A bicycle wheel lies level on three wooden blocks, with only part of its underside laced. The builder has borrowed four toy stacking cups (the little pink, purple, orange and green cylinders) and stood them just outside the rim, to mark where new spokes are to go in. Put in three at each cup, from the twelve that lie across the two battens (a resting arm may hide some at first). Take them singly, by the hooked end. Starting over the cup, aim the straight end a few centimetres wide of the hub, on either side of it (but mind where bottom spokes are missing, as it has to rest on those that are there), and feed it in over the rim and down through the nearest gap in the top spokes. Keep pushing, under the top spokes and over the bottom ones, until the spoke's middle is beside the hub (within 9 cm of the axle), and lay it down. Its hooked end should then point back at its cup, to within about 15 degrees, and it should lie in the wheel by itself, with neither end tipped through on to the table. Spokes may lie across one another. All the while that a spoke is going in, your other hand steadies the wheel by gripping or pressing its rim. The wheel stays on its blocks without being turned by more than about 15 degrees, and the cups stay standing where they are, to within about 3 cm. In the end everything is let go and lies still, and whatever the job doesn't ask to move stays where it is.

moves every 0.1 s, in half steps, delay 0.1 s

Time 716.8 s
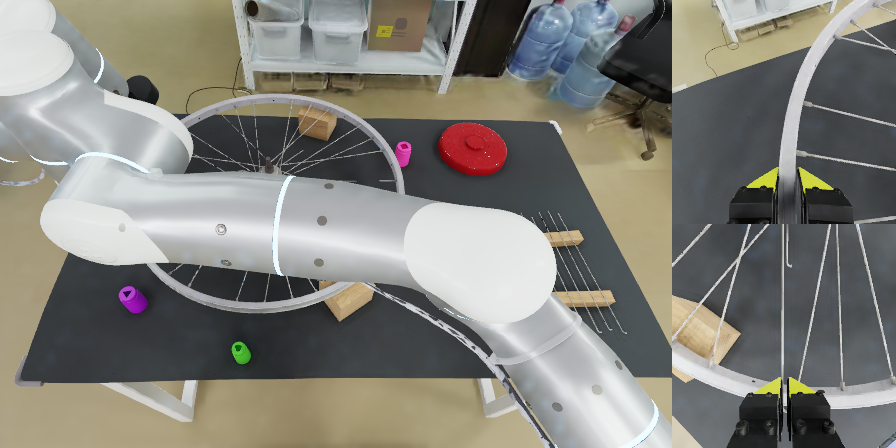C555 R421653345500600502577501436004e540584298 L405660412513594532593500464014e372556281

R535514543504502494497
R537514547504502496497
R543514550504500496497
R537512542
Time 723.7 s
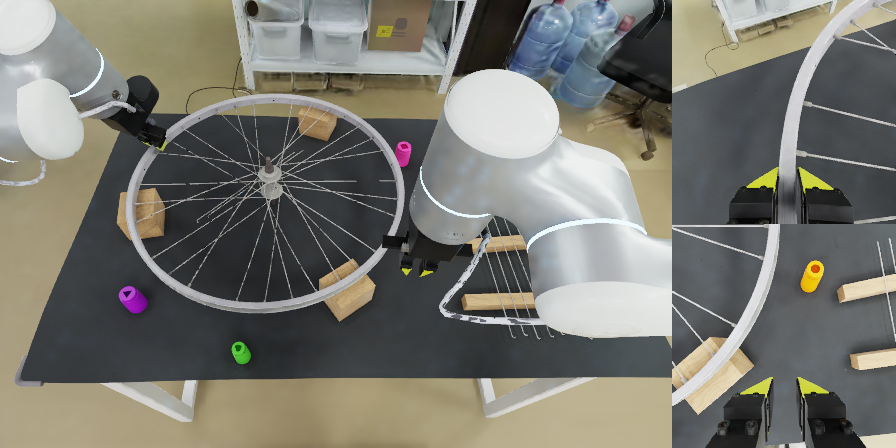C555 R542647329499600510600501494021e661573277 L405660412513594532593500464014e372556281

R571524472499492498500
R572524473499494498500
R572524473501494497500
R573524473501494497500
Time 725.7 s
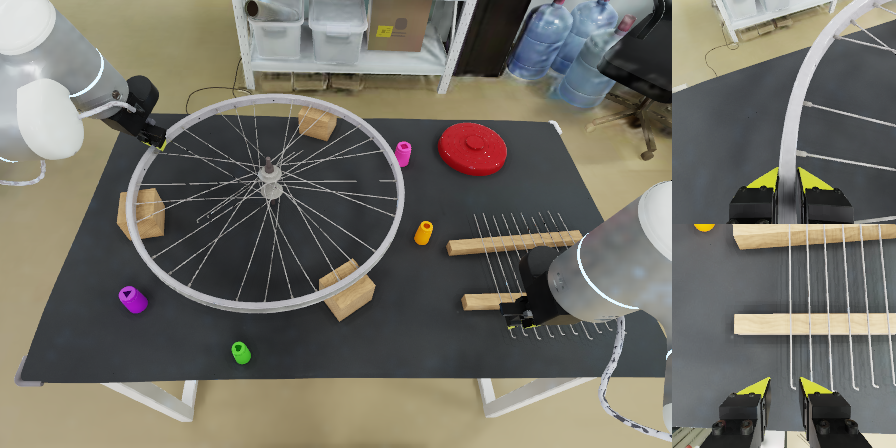C555 R587662313499599511600501506024e675556223 L405660412512594532593500464014e372556281

R513508494
R510506493
R505506493
R503504496
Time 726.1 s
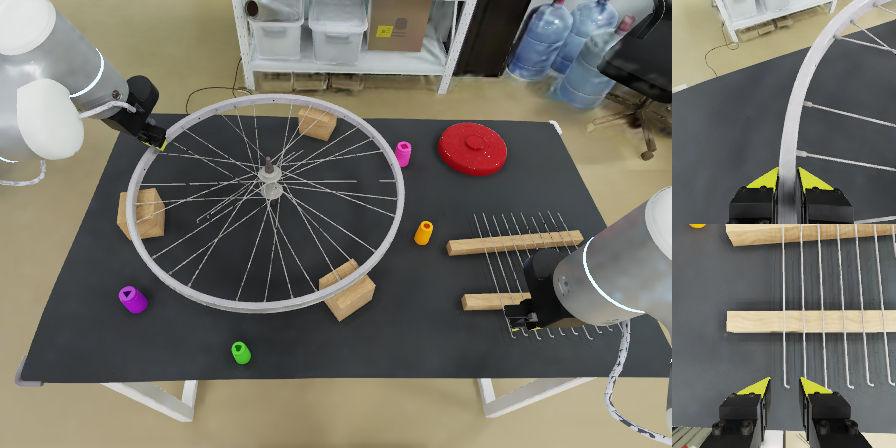C555 R589663312499599510600501506024e675555222 L405660412512594532593500464014e372556281

hold
hold
hold
R500518504500498500487
R500530509500498500487
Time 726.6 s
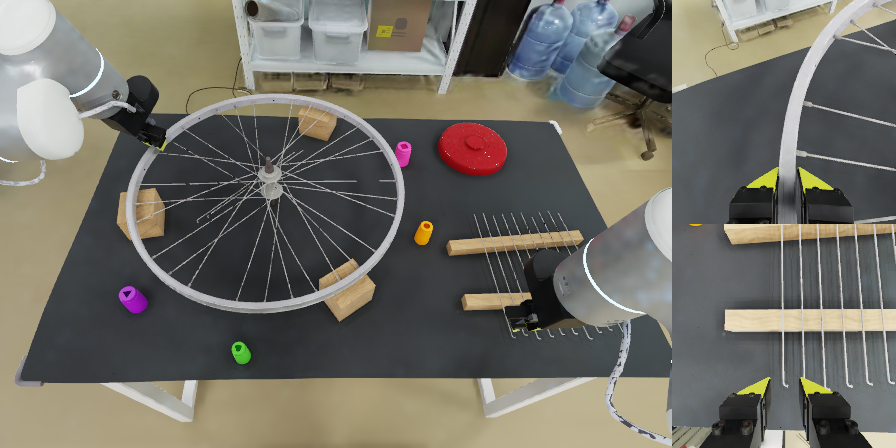C555 R589664313500599511600500507019e675556223 L405660412512594532593500464014e372556281

R496534506498500501493
R496528504
R496522502
R497520499
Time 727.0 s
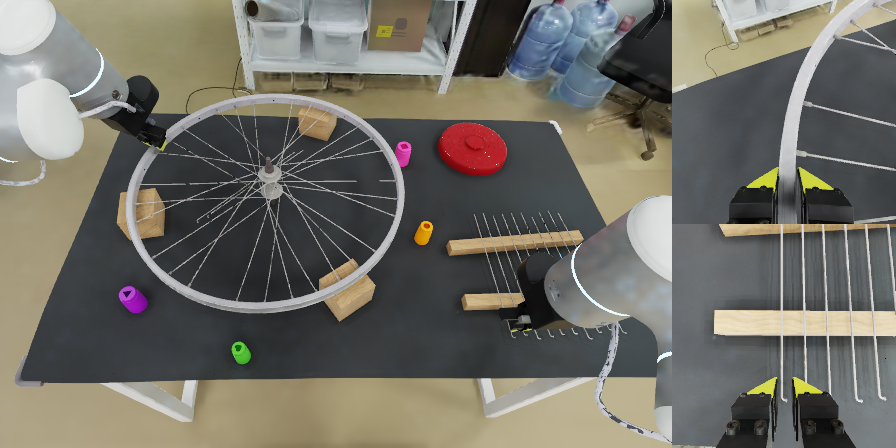C555 R589670314500599511600500507012e678560226 L405660412512594532593500464014e372556281

R498516501
R496514500e512524510
R496512502e511526508
R496510500
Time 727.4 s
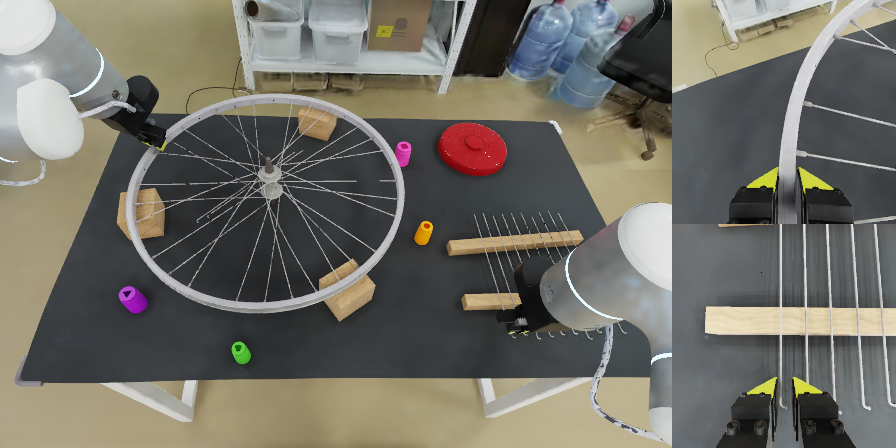C555 R589672314500599511600499507012e679563227 L405660412512594532593500464014e372556281

R498508501
R498502501500502500488
R500498500498502501488
hold
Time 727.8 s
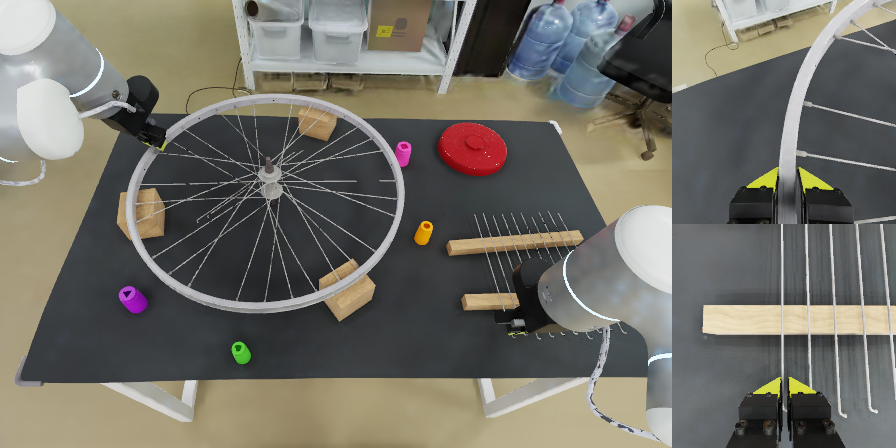C555 R589673313499599510600500506004e680565228 L405660412512594532593500464014e372556281

R499496503
hold
hold
R499484503
R498472501
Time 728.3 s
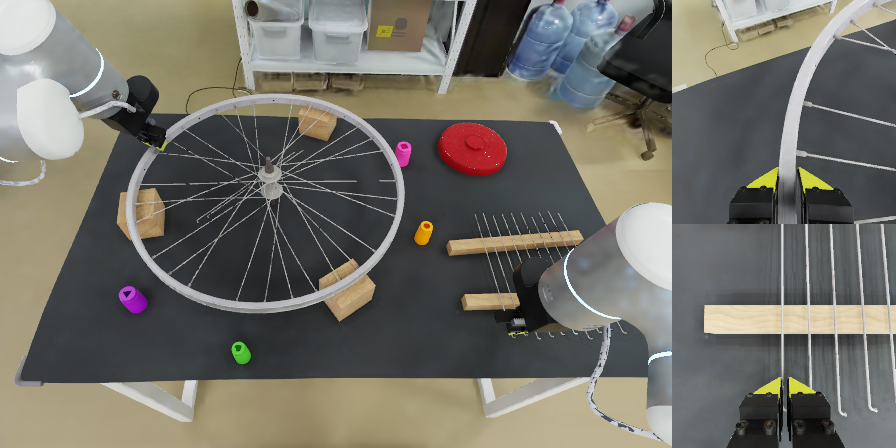C555 R589672313499600509600501506004e679564227 L405660412512594532593500464014e372556281

R494454505
R487446504
R453430508
R422420510
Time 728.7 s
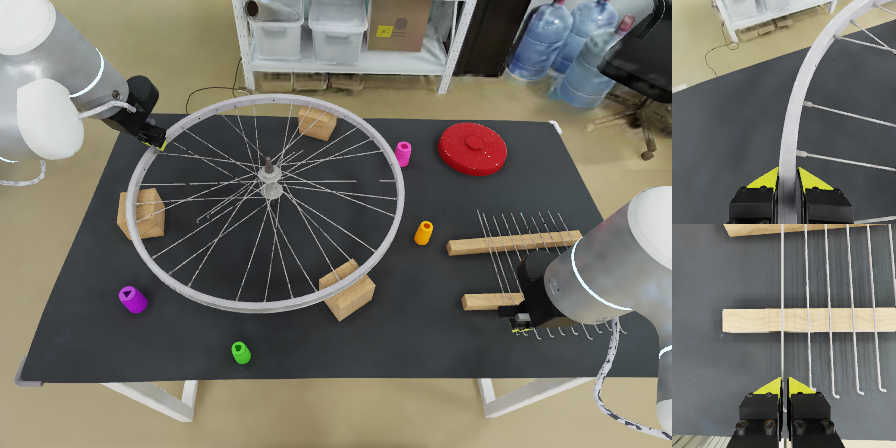C555 R587664312500600507600499504004e678562229 L405660412512594532593500464014e372556281

R395410514506498504497
R386410514506498504497
R385412512506500504497e487538614
R380412510504500504497
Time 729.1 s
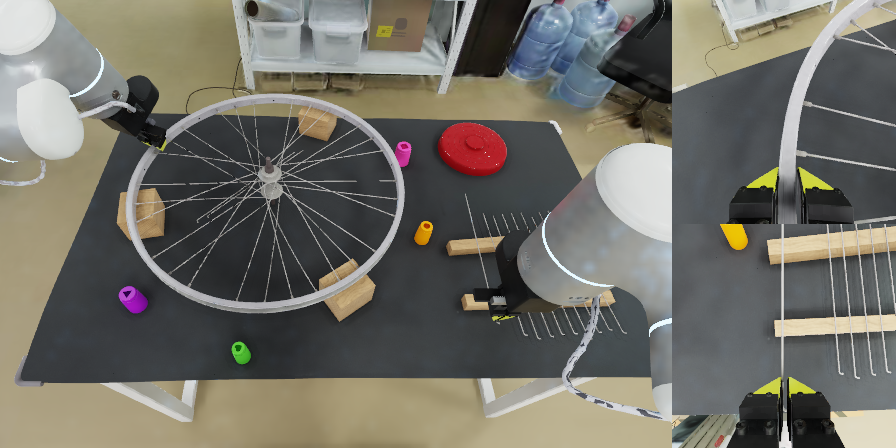C555 R569649313502600509600499499004e676566244 L405660412512594532593500464014e372556281

R381414508503502505497
R382414509503504505497
R385418508503506505497
R386420505503508505497
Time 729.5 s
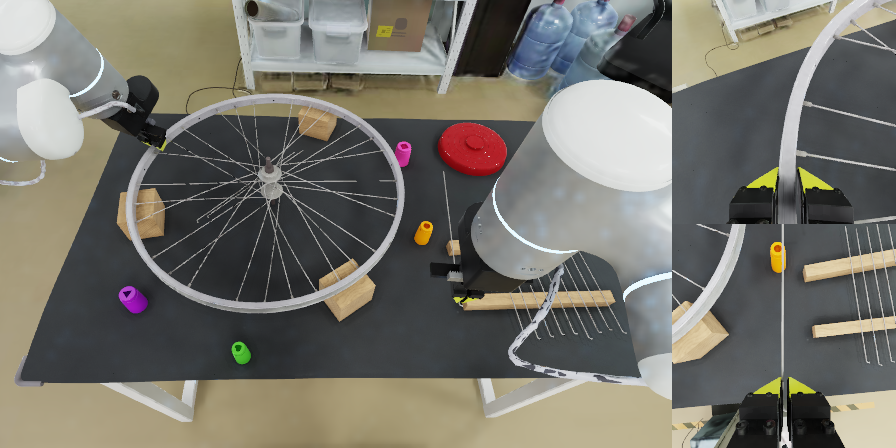C555 R549634314500600509600501492004e668568264 L405660412512594532593500464014e372556281

R399446503500506504497
R411468504499504503497
R420494500498506501497
R419506498498506501497
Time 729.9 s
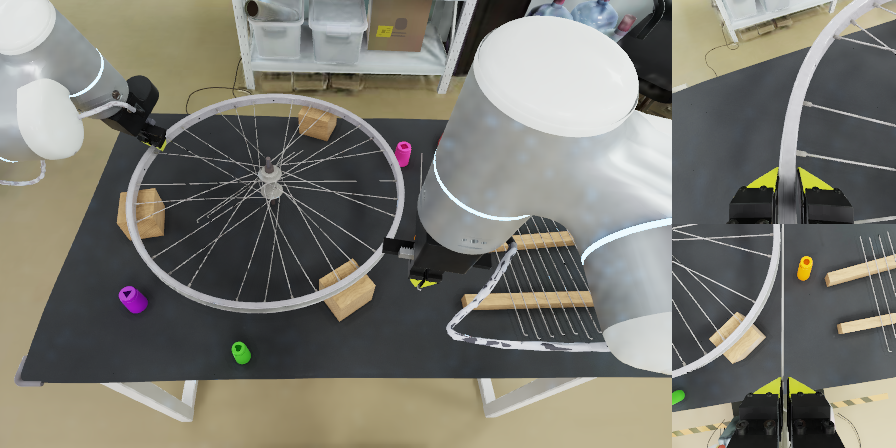C555 R532626315499600509599503485004e656567279 L405660412512594532593500464014e372556281

R420512497498506501497
R421512499498506501497
R423512498498506501497
R423514498498508501497
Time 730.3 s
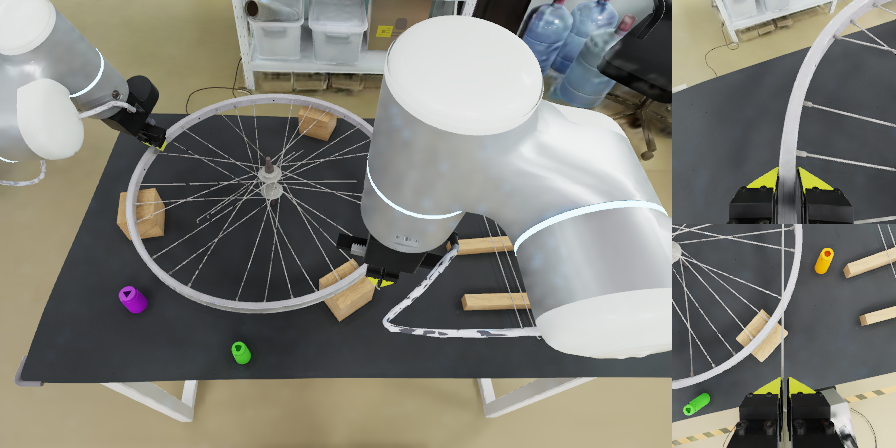C555 R517628315498600509598503478004e644567290 L405660412512594532593500464014e372556281

R423514498498508501497
R425514497498506501497
R425512497498506501497
R425512497498508501497
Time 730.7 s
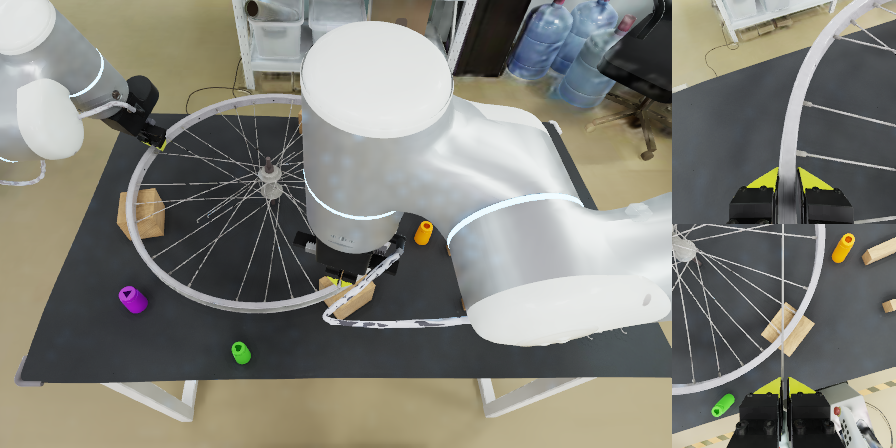C555 R504630316498600509596504471004e631567297 L405660412512594532593500464014e372556281

R423512498498508501497
R423514498498508501497
R423514498498508501497
R425514497498508501497
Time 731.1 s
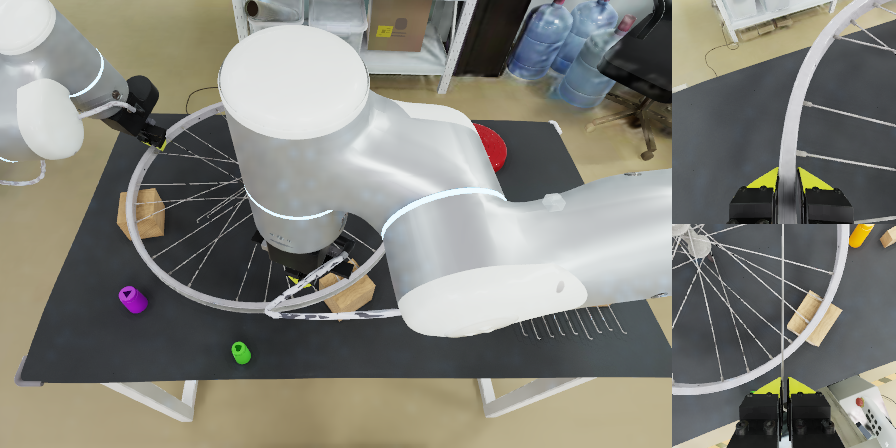C555 R489631316498600508593505464004e618567303 L405660412512594532593500464014e372556281

R425512497498508501497
R425512497498508501497
R423514498498508501497
R425514497498508501497
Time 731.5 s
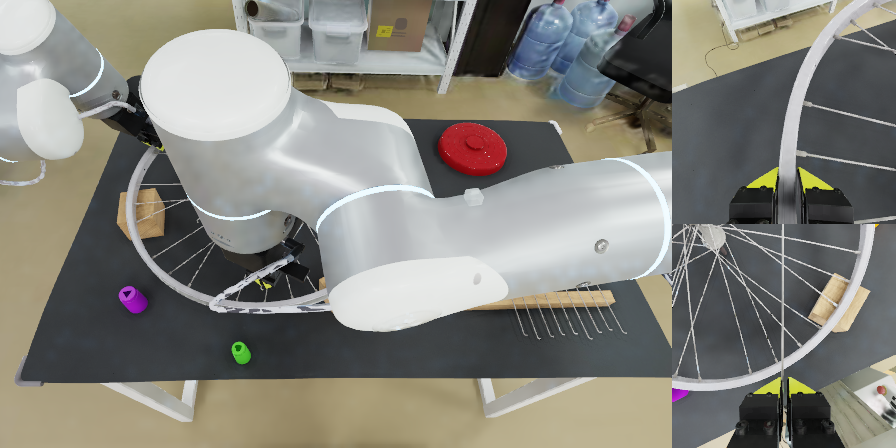C555 R475633316497600508590506458004e605567306 L405660412512594532593500464014e372556281

R426514499498508501497
R426514499498508501497
R423514498498508501497
R425514497498508501497
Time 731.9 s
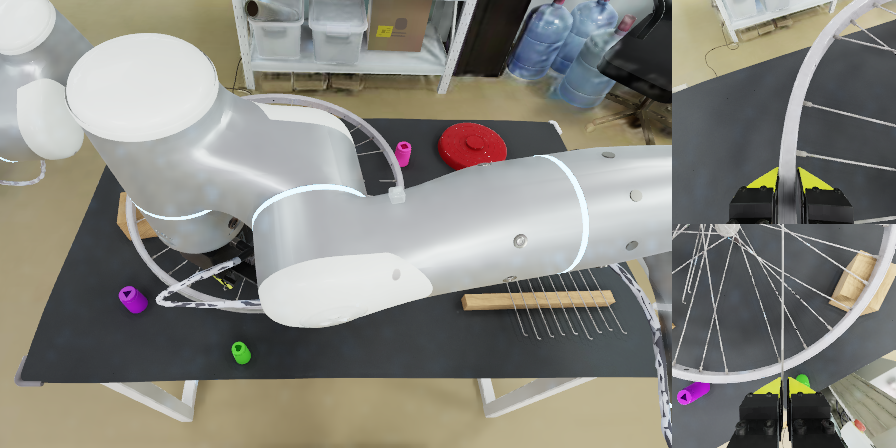C555 R462635316496600507587507452004e591567307 L405660412512594532593500464014e372556281

R425514497498508501497
R426514499500508500497
R424514500500506500497
R423514498498506501497
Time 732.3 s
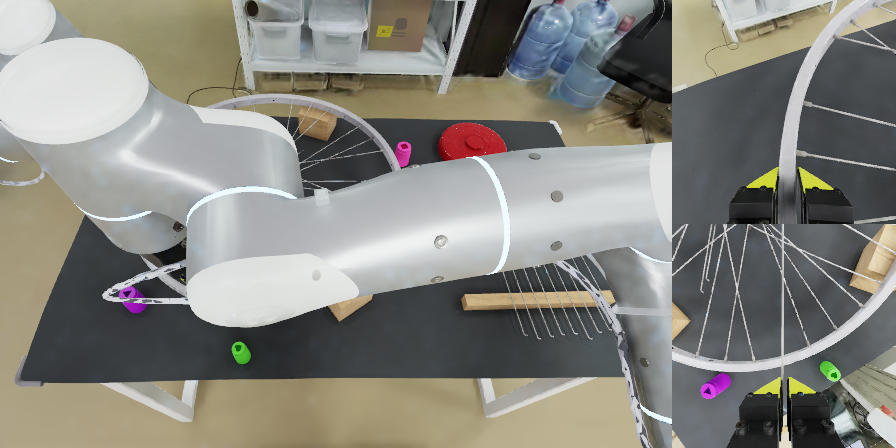C555 R448636316496600507584507447004e578569307 L405660412512594532593500464014e372556281

R425514497498506501497
R425514497500506500497
R425514497500506500497
R424514495
